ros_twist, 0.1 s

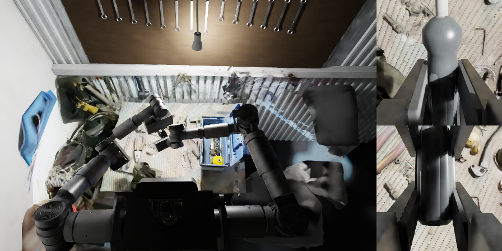R 504 67 179, 54 28 -79, 47 -88 1, 19. L 535 85 192, -2 -1 -100, 46 -89 0, 18. Camera -138 -50 1319, 54 -2 -84, -3 -100 1

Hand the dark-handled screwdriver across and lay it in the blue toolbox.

right_twist: {linear: {x: 0.006, y: -0.009, z: -0.004}, angular: {x: -0.03, y: -0.03, z: -0.01}}
right_gripper: {position: 0.000}
left_twist: {linear: {x: 0.000, y: 0.000, z: 0.000}, angular: {x: 0.00, y: 0.00, z: 0.00}}
left_gripper: {position: 0.000}
